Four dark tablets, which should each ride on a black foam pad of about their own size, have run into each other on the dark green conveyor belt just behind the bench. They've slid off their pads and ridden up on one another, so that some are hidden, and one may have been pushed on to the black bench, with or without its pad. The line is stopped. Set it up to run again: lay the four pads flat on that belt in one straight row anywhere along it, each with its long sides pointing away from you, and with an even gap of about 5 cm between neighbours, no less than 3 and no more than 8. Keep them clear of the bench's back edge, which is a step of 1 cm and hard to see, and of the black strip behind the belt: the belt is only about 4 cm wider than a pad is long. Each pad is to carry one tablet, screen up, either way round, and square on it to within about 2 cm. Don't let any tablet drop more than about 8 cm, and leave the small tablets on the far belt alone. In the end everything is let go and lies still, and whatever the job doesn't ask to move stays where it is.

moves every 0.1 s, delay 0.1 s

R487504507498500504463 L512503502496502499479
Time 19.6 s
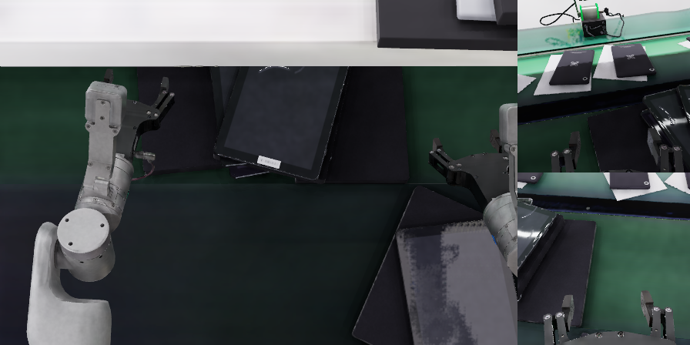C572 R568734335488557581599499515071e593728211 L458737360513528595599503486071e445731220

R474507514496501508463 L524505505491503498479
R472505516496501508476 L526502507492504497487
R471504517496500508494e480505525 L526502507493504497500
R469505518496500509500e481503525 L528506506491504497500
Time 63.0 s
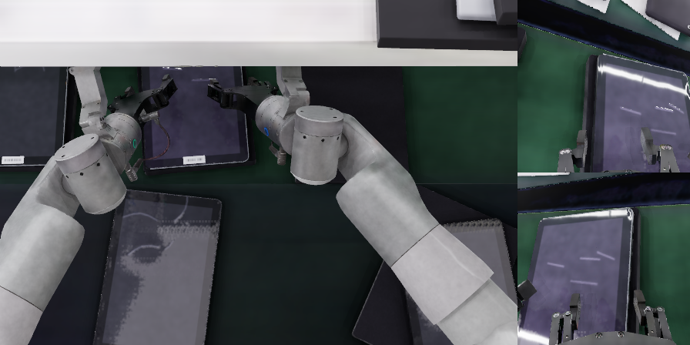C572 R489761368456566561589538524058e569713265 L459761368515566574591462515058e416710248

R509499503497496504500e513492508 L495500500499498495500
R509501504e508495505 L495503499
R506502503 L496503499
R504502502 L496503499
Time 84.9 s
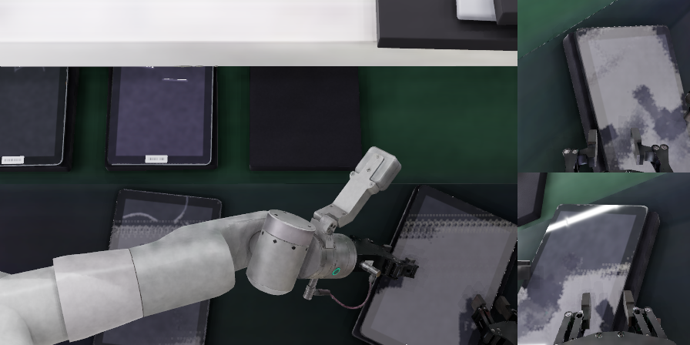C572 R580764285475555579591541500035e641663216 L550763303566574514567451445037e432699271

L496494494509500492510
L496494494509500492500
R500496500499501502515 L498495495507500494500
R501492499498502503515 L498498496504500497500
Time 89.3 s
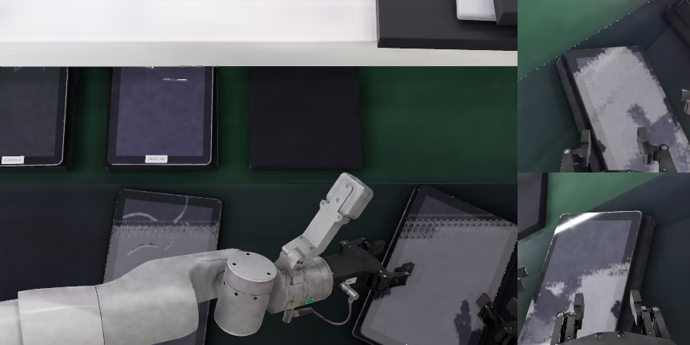C572 R582759285474556579588548495050e641658208 L548758301577557528559452435049e422701264

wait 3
R499512499500499500500 L503513499501499499500
R499521499500498500500 L505523498501498499500
R496520497499497500500 L504521496
R496513498 L503511498
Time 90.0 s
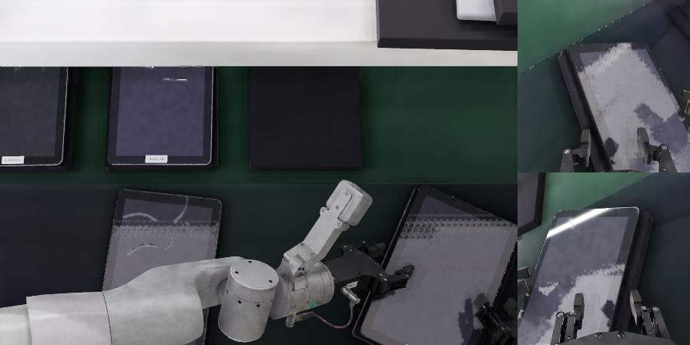C572 R582763285473555579588548496050e641660215 L549764301577556530560453435049e424703263

R497510499 L502507499
R493506501 L506505497
R490503503 L510502495
R492501502 L508500497
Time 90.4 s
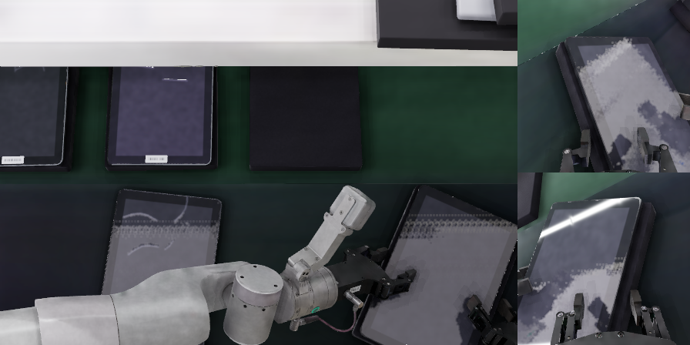C572 R580767286473556578588547496050e641663221 L550766301577556531560453435050e426705263

R492499501e500504497 L506500495
R492498502e500504495 L507499494
R492495498 L507495494
R492491498 L507491493
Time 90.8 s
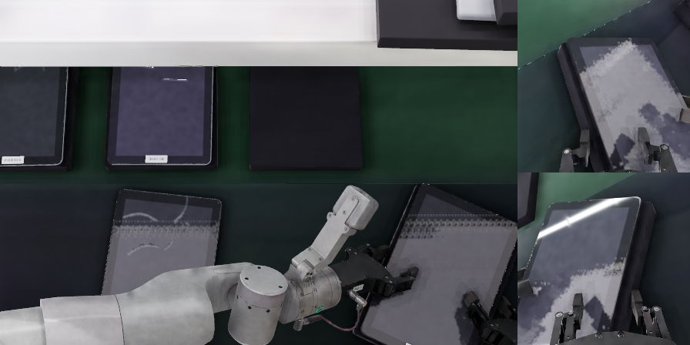C572 R580767286475557578589546495051e641664221 L551767301576556532561454436051e427705263

R492486500 L506487494
R493482504 L506482496
R493485505502499502500 L506486497
R494490505 L506491496
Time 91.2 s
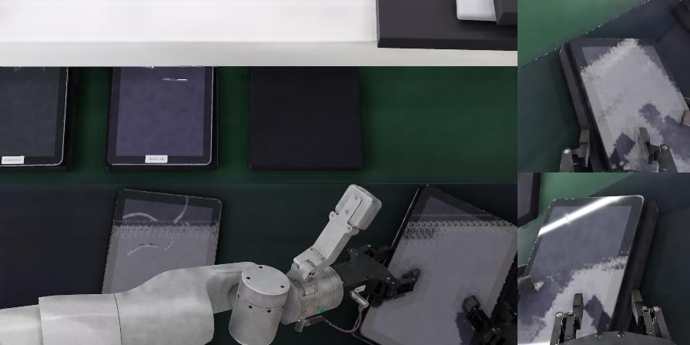C572 R580765285474558577589546495051e641662218 L551764300576557531562454436051e426704264

R493493505 L506494495
R493494505 L506495495
R493494504 L506495496
R493494504 L506495496
R493494504 L505495496
R493494504 L505495496
R494495503 L505495495
R494495503 L505496495
R494495503 L506496495
R494495503 L506496495
R494495503 L506496495
R494495503 L506496495
R494495503 L506496495
R494495503 L506496495
R494491508502498501500 L506492500499500499500
R495487513502497501500 L506488504
